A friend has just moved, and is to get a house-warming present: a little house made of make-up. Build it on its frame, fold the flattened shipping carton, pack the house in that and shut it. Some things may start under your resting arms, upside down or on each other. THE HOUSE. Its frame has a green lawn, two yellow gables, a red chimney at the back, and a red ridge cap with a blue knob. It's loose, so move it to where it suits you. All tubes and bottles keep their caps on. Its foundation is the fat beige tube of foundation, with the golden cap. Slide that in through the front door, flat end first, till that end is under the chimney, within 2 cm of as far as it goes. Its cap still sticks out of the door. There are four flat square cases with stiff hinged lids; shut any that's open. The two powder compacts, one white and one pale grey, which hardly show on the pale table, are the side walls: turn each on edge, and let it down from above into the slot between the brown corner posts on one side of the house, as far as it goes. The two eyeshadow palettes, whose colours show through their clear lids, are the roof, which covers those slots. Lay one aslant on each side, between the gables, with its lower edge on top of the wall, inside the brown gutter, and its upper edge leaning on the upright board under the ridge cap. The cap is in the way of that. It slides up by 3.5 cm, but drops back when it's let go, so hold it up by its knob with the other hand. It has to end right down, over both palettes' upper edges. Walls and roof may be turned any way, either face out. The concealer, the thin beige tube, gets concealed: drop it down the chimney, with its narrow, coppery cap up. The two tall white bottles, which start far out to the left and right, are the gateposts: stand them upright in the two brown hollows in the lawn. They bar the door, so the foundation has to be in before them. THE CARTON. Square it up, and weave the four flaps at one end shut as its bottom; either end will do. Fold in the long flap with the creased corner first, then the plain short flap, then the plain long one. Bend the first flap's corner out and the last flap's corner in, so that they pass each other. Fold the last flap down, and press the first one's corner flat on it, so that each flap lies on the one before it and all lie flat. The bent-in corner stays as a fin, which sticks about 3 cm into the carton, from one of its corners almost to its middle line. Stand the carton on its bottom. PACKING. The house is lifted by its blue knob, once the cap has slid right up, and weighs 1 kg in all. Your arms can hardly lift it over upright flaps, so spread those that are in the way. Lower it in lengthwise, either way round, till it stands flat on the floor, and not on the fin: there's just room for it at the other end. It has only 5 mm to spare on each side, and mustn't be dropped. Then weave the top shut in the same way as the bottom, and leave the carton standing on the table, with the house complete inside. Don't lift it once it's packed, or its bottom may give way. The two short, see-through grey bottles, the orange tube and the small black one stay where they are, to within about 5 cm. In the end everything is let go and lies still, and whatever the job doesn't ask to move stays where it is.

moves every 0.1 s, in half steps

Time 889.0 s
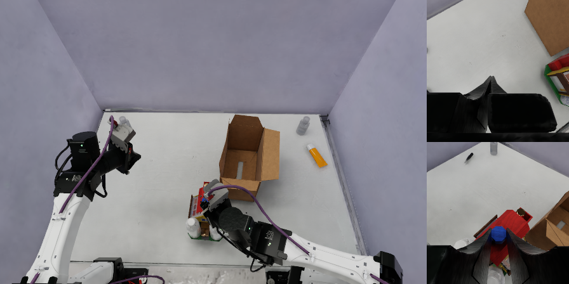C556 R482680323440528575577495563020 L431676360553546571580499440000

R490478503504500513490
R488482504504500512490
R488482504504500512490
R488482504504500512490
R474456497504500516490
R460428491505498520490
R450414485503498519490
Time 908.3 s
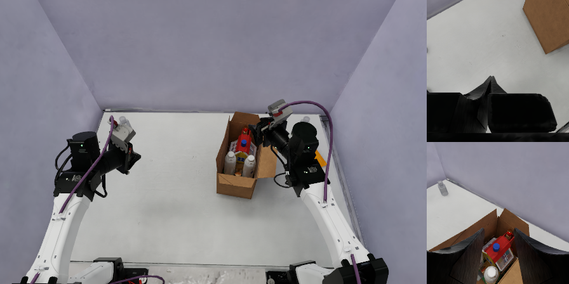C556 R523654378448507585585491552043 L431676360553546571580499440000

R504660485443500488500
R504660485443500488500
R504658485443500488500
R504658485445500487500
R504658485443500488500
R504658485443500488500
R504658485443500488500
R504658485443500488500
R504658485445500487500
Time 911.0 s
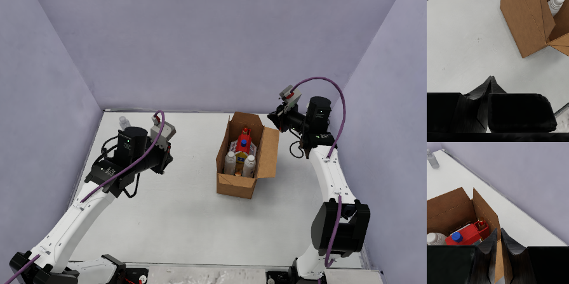C556 R540671400437524574575491566005 L458675356552556564579497439000

R538550514478478504500 L558488500496486502500
R525560514474478506496 L555490497497484504500
R509562518475478508500 L554490496497482504500
R507556532478476511500 L570484492499482503500
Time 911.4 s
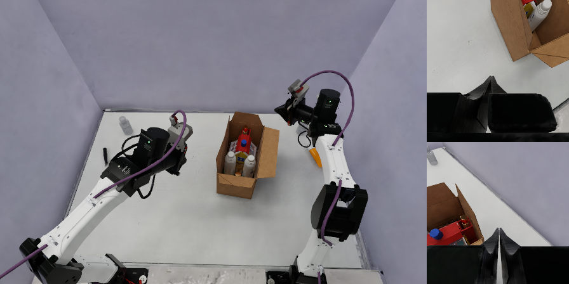C556 R548673409431522569569489572000 L472674354551559563580496439000

R503558519476480510500 L557488494501486502500
R480562514473486509500 L553490494501484502500
R453560512472490507500 L550490493503482501500
R426552521475492508500 L568484489504484500500
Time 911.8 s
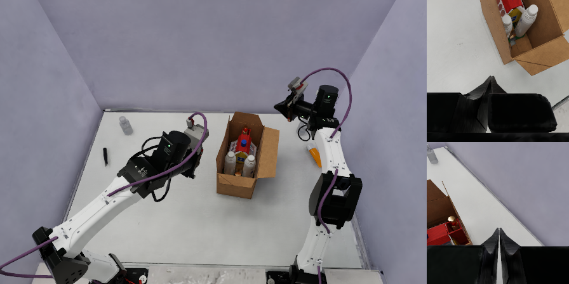C556 R548677416427521565565489575000 L482673351549559564581497441000

R429550515474494506500 L559486489504488500500
R448548503474496506500 L558496500504486500500
R479544493473502504500 L559502511504484500500
R497534490475504503500 L568504515504484500500
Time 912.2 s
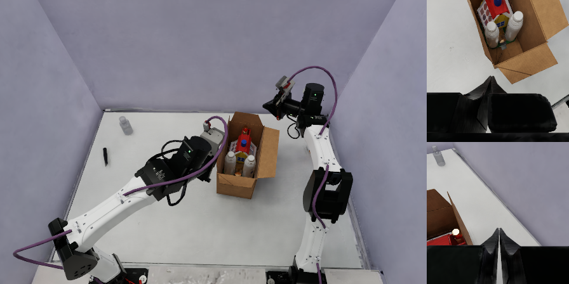C556 R539679419424521562561490578000 L493674349548559565581498442000

R502532490475504503500 L555502511504486500500
R501534488475504503500 L537508524504488498500
R500538487475504503500 L516506537505488497500
R502544486473504504500 L515504544507488496500
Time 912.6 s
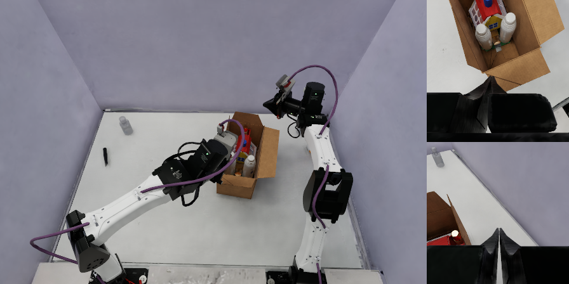C556 R539677419424520562561489578000 L500678349546561564582499442000

R502544486473504504500 L519502547508490494500
R502546486471504505500 L517498547508490494500
R501546484471504505500 L514492547510490493500
R501548484470504503500 L514486542509492491500
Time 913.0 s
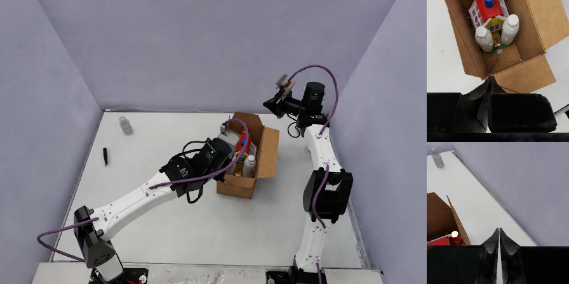C556 R539677419424520562562489578000 L501681352545562565583499444000

R501548484472504503500 L515486539509492491500
R501548484470504503500 L514486538510492493500
R501548484470504503500 L516488537508494494500
R501548484470504503500 L513486531508494494500
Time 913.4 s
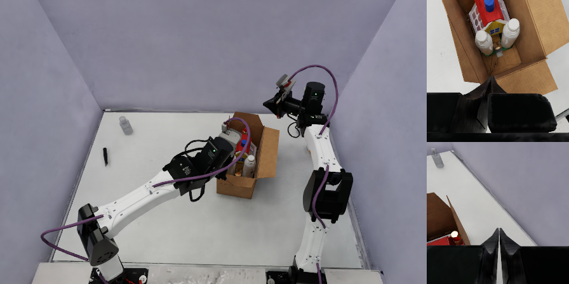C556 R539677419424520562562489578000 L503683354545561565583499444000

R501548484470504503500 L510484529508494494500
R501548484470502503500 L506480526508494494500
R501546484472502503500 L505480524508494494500
R501544484475502503500 L505480524508494494500
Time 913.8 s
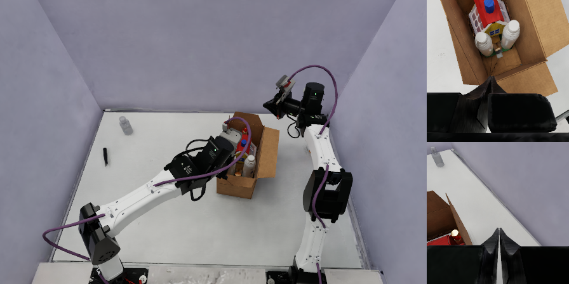C556 R539679419425521562562491578000 L503683355544561565583499444000

R499536485477502503500 L505480524508494494500
R499532485479502504500 L504482522508494494500
R499532485479502504500 L504482522508494494500
R499530485479500504500 L504482522508494494500
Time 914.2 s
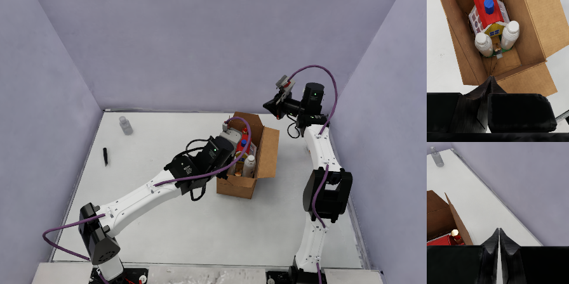C556 R539679419425522563562492578000 L504683355545561566583499444000

R499530485479500504500 L503482523508494494500
R499530485481500503500 L503484523506494495500
R499530485481500503500 L502484521507494496500
R499532485481500503500 L502486517505496497500
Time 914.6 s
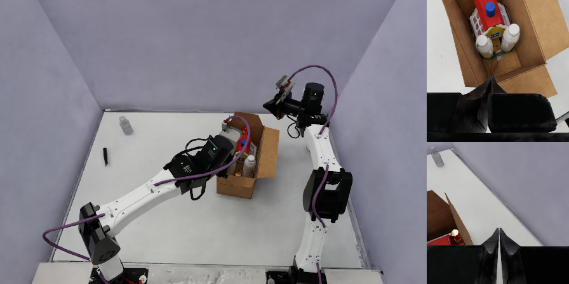C556 R539679419425522563563492578000 L504682356545560566583498445000

R499530485481500503500 L503488514505496497500
R499530485481500503500 L503488514505496497500
R499532485481500503500 L503488514505496497500
R499530485481500503500 L503488514505496497500
R499530485481500503500 L503488514505496497500
R499532485481500503500 L501488515505496497500
R499530485481500503500 L503490514505496497500
R499530485481500503500 L499492512
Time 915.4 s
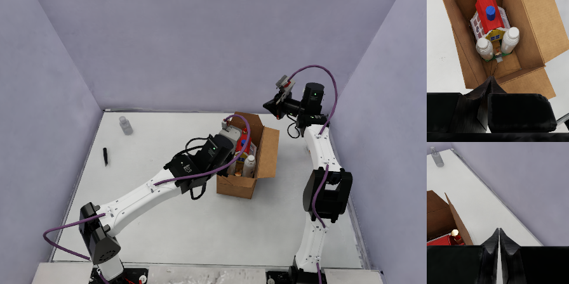C556 R539679419425522563563492578000 L504681356545559567584498445000

R499530485481500503500 L500494509
R499530485481500503500 L499496507
R499530485481500503500 L499496507
R499530485481500503500 L499496507
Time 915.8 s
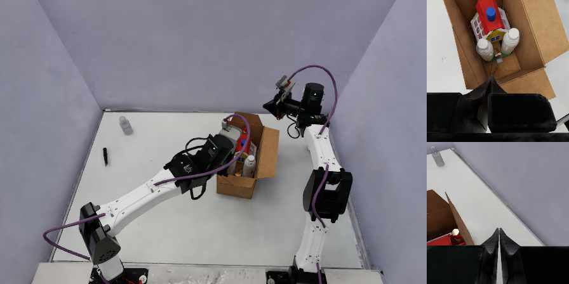C556 R539680419425522562563494578000 L504681357545558568584498445000

R500528487483500502500 L499498507
R499522489486500503500 L499498507
R500518491489500501500 L499498507
R499516494491500500500 L499498507
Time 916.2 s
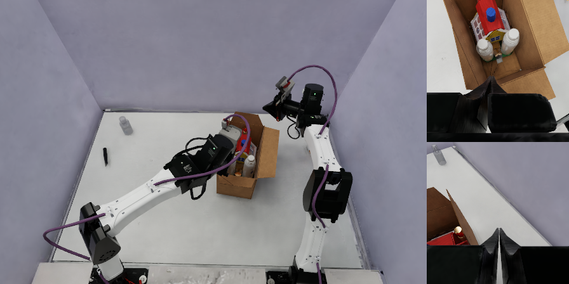C556 R539681418425524561563497578000 L504681357545558568584498445000

R499514494491500500500 L498498505
R500514496494500501500 L498498505
R500512496494500501500 L498498505
R501510497 L498498505
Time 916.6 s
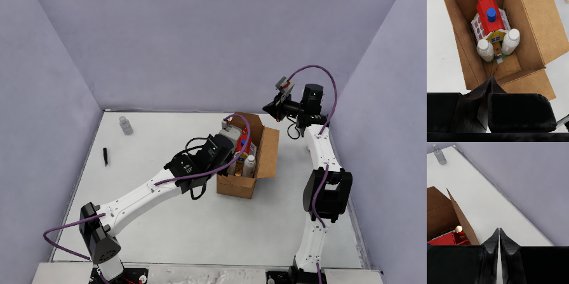C556 R539681418425525561563498578000 L504681357545558568584498446000

R501510497 L498498505
R501510497 L487500506
R501510497 L476502510503498501500
R500510496 L467504510
R500508496 L459510507
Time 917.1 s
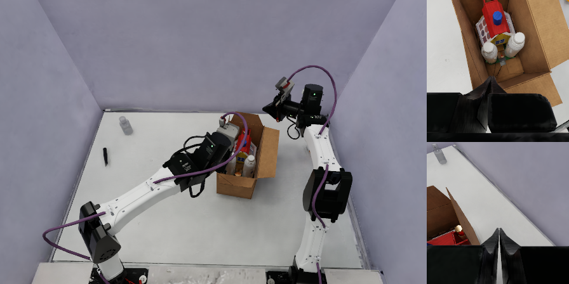C556 R539682418425525561563498578000 L502682360543557569585499448000

R501506497 L453506501
R501504497 L453494499
R501504497 L457490499503506496500
R499504498 L456496502
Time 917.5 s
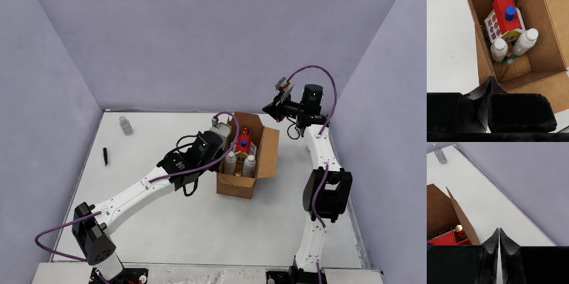C556 R539682418425526561563499578000 L497684362542558570586499449000

L464512504
L469524509
L480532510
L490536507
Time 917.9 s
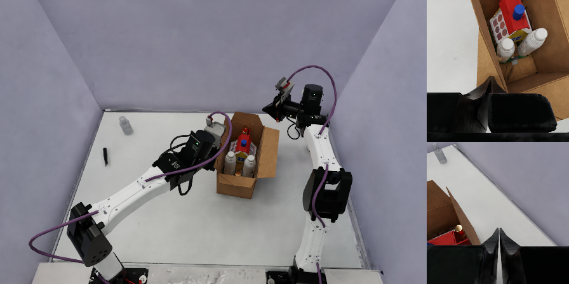C556 R539683418425526561563499578000 L493686365543557570586499448000

L494528501
L496522496
L495518494
L495518494
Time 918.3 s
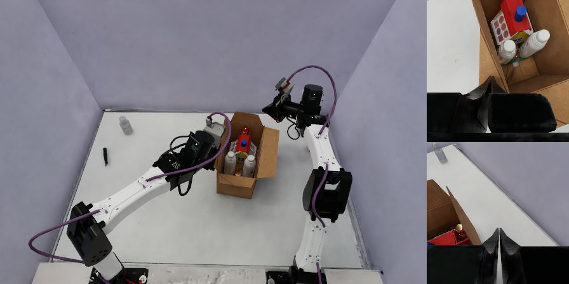C556 R539683417425526561563500578000 L493687366544556571585499448000

L494518492
L495520489496504504500
L496520488496504504500
L489512483496504504500
L481502480496504504500
L473492478496504504500
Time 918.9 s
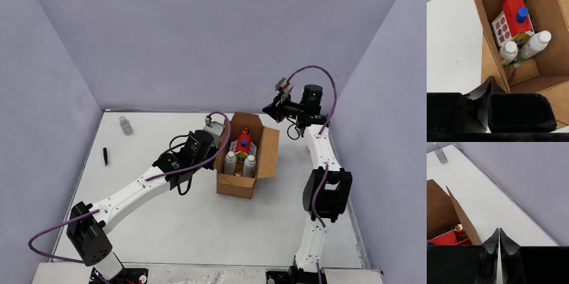C556 R539683417425526561563500578000 L493687367543555571586499448000

L465484475496504504500
L467484474495504503500
L475484472496506502500
L484488472496506502500
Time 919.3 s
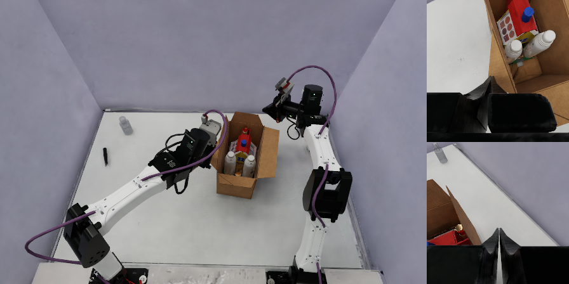C556 R539683417425526561563500578000 L490685367542556572586500449000

L488496472495506503500
L489500474495506503500
L489498474495506503500
L492498475496506502500
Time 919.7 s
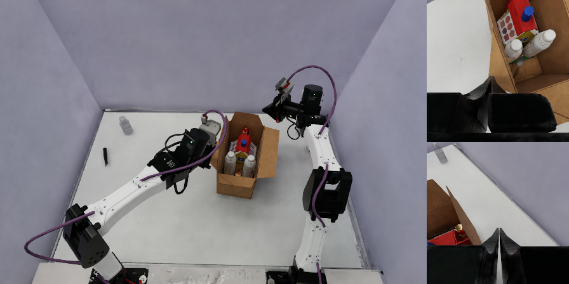C556 R539683417425526561563500578000 L489685367542556572586500449000

L492498475496506502500
L492496475496506502500
L490496476496506502500
L492496475496506502500
L492496475496506502500
L492496475496506502500
L492496475496506502500
L492496475496506502500
L493498477496506500500
L495502480496506502500
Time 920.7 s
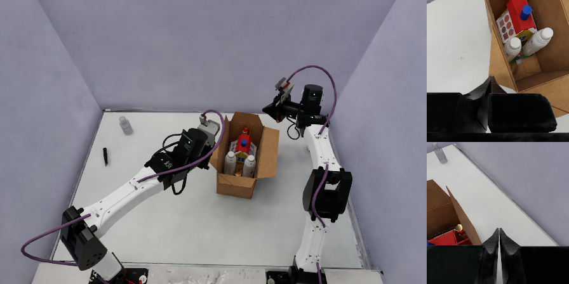C556 R539683417425526561563500578000 L489683365543556571586500448000

L496508488496504502500
L498516492495502503500
L499518494495502503500
L499518494
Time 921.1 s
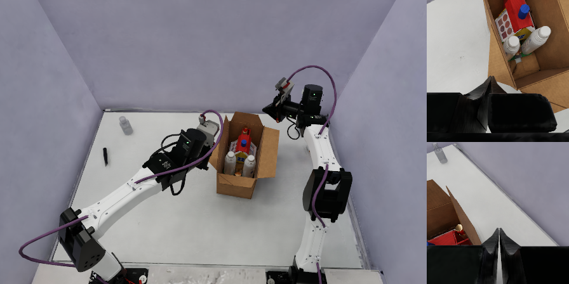C556 R539683417425526561563500578000 L488683364544556570585499447000

L500516496
L500516496
L498514496
L498514496
L497496521500514496500
L497476548501526488500
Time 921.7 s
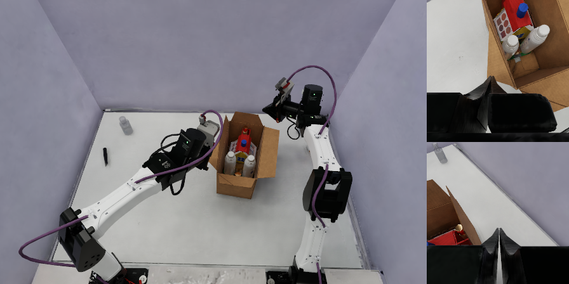C556 R539683417425526561563500578000 L488683365546556568583498445000

L494466570506536481500
L500456585513544476500
L511468581519550475500
L522484576522556476500
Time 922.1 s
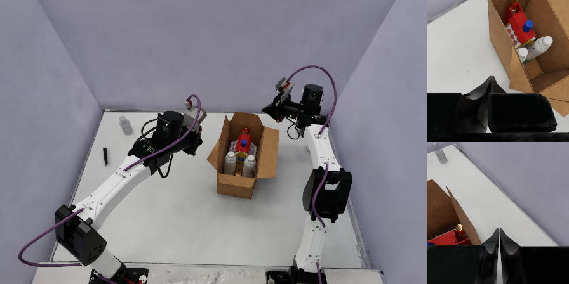C556 R539683417425526561563500578000 L482678376560549563575493434000

L519498573527556478500
L513502572530556476500
L528514575534552479500
L543532577534550479500
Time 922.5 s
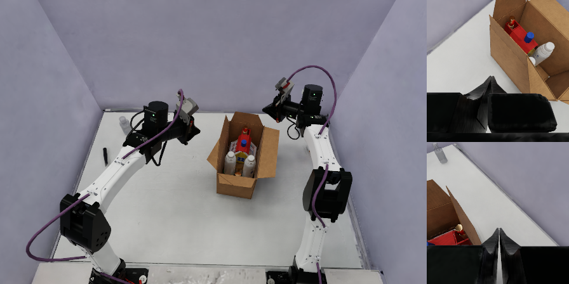C556 R539683417425526561563500578000 L480677387576535554559496420000

L547538555524538486500
L564538544515528490500
L575520539513518494500
L592506546513512494500
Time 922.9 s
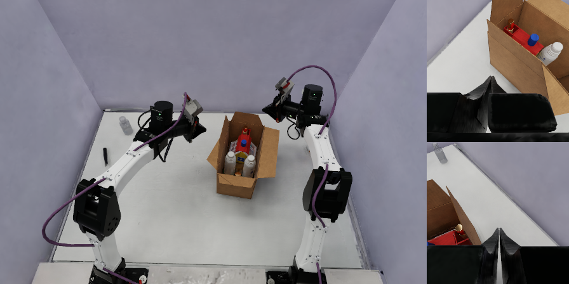C556 R539683417425526561563500578000 L487684394583530547550498413000

L577502538513510494500
L567504518506506495500
L548506507
L548496507
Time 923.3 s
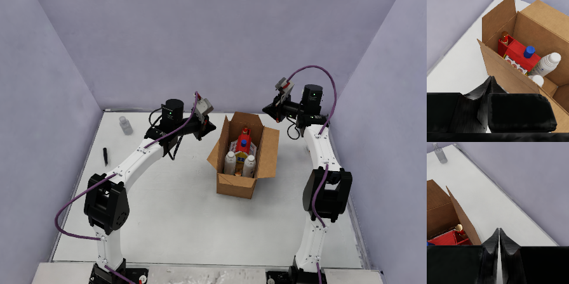C556 R539683417425526561563500578000 L495684395585528544546500411000

L553494507
L556500506
L554506505
L550514506
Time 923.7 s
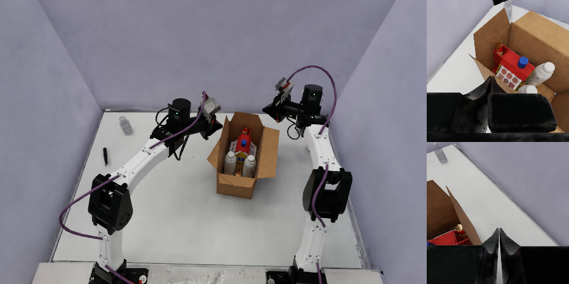C556 R539683417425526561563500578000 L501681395586526545546503411000

L547518506
L552534497493500499500
L557546489489502501500
L556564488486504503500
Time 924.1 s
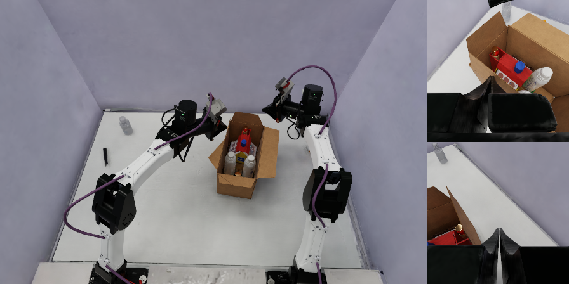C556 R539683417425526561563500578000 L505682394585527545546503411000

L554574487482504504500
L547578490483502506500
L539580494483500506500
L533584495483498506500
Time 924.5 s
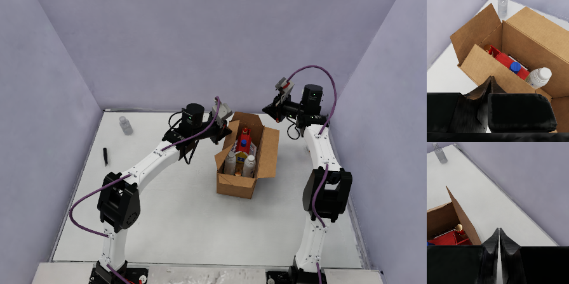C556 R539683417425526561563500578000 L509687392585530544545501411000

L530592497483496506500
L525602497483496506500
L523610497484496508500
L518604496484498508500
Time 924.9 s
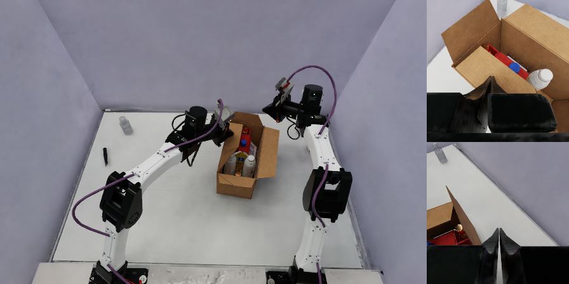C556 R539683417425526561563500578000 L512691392585530544546500411000

L515596495484498508500
L513588496484498508500
L511584495484498508500
L516542501494498501500
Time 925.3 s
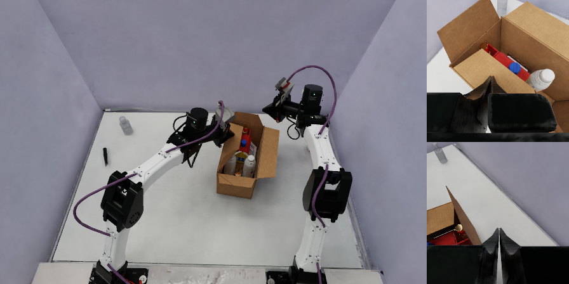C556 R539683417425526561563500578000 L512692392585530544546501411000

L521500505505500491500
L521474505505500491500
L521450505503500492500
L518458505
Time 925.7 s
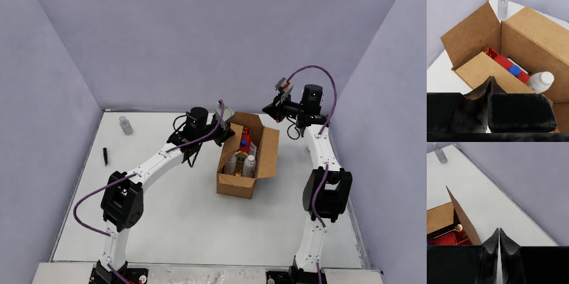C556 R539683417425526561563500578000 L513688393585527545546502411000

L517464503
L513492500
L512514496494500501500
L512510496493500499500
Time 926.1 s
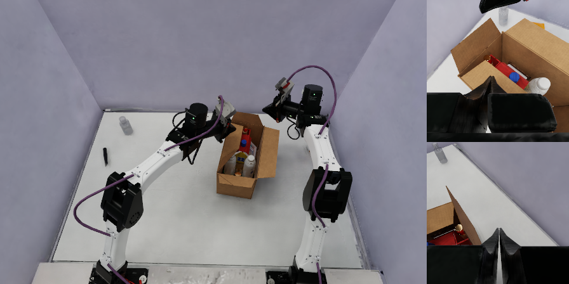C556 R539683417425526561563500578000 L513685394585526545546503411000

L513508498
L513508498
L513506498
L513506498
L513506498
L513506498
L513506498
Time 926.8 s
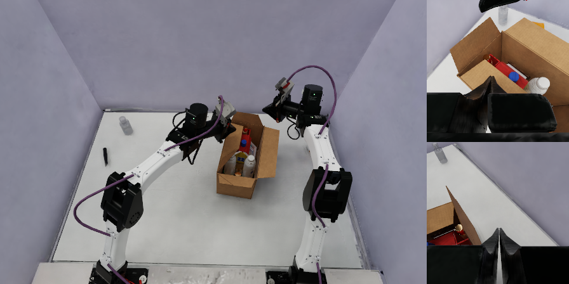C556 R539683417425526561563500578000 L513685393585526545546502411000

L512506501
L510506502
L506510504
L503516505
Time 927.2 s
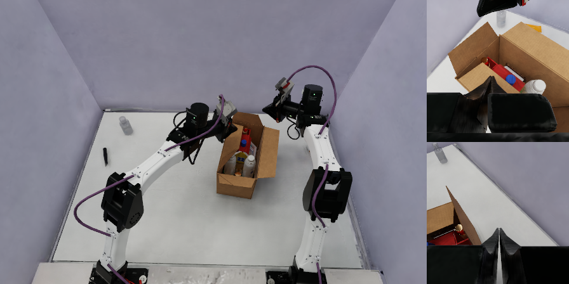C556 R539683417425526561563500578000 L514683393586525545546501411000

L503518505
L503518505
L503518505
L503518505
L503516505
L502510504
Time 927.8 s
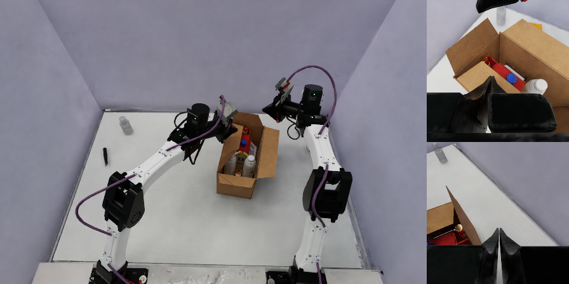C556 R539683417425526561563500578000 L515685393586526545546500411000

hold
hold
hold
hold
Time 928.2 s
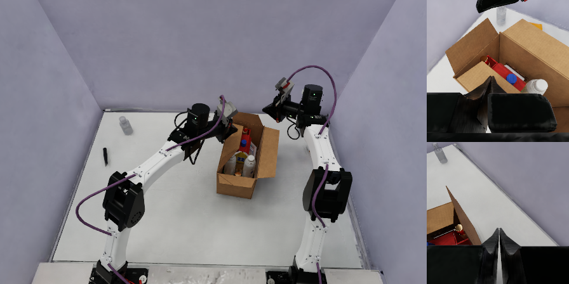C556 R539683417425526561563500578000 L515685393586526545546500411000

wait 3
R485504501 L475494486499496503500
R469508504 L450484471497492504500
R454510507 L427476456495488507500
R456514506 L429462457498488505500
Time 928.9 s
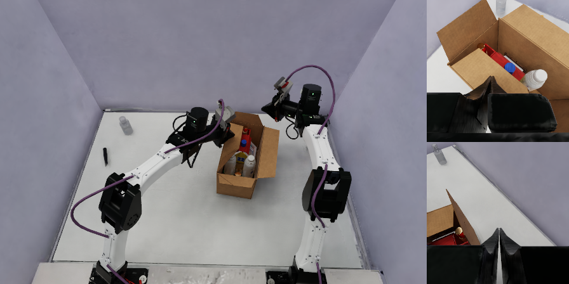C556 R537682418425525561563499578000 L511689389583532545548498412000

R464516495 L428436453503488501500
R479518486 L421434452503486501500
R492520479495504498500 L409456442498484505500
R496514478495504498500 L423470458496486504500
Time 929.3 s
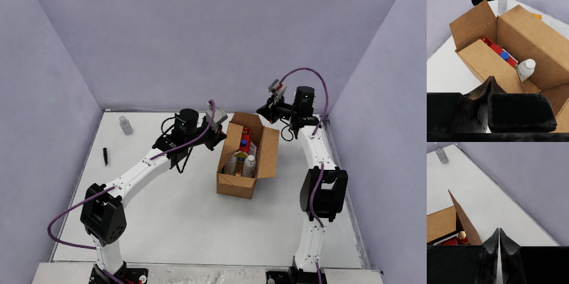C556 R533686418425527560562501578000 L503681382581532549552499415000

R494494474 L421476457496486504500
R491478469 L419482453494486505500
R488472463 L408492441491484509500
R488468468 L422488451495486507500
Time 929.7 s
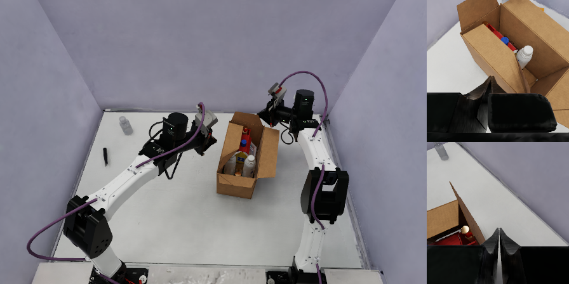C556 R534688415425528560563502578000 L494678375577535552556498417000

R487470469 L423482449496486506500
R487476469 L420488446496486506500
R487482464 L409502438491484509500
R487482469 L423502449493486508500
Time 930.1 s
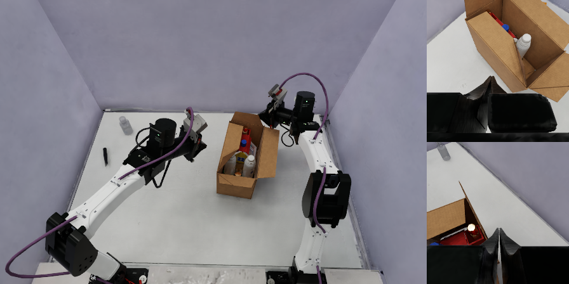C556 R533687412425528561563501577000 L485675368574538556561499420000

R486478471 L425498448495486507500
R485478470 L423504444493488508500
R484482468 L412518434489486510500
R482482469 L425514448490488507500
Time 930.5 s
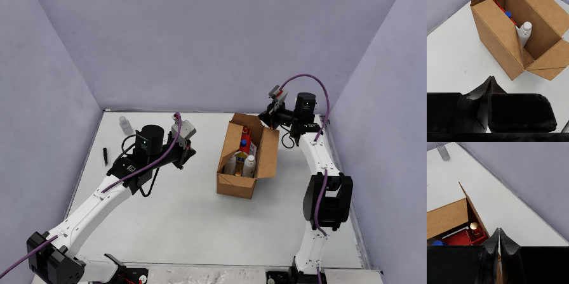C556 R533686411426527562564500577000 L476673360570541559564499423000

R481484467 L426512445493486508500
R480488465 L427518443491486509500
R480490463 L415530433489484510500
R480490465 L428526444491486509500
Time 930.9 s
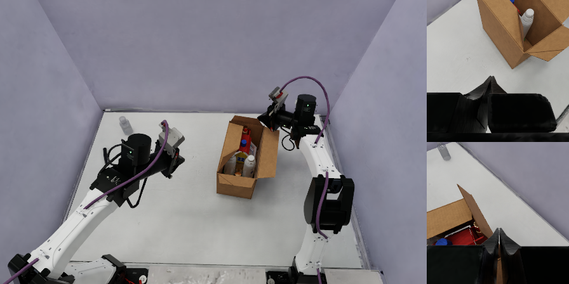C556 R533686409426527562564499577000 L468672354567543561568499426000

R479492466498498501500 L428522444491486509500
R480498463 L428526444489486510500
R478500460495498503500 L419538435486486512500
R478500464495496503500 L430538445487488511500
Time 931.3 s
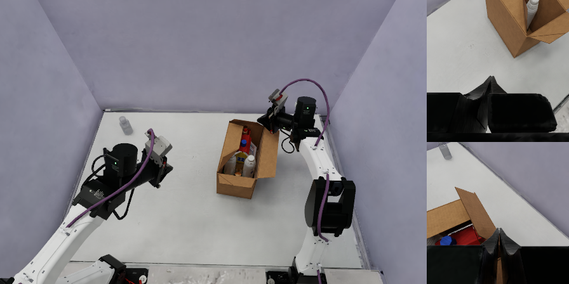C556 R533686407426527562564499577000 L458672345562546564572500431000

R479504461495498503500 L452530461490492507500
R477510458494498501500 L473532482492494506500
R478520451494498501500 L483536493492496506500
R477522453 L486534494494496505500
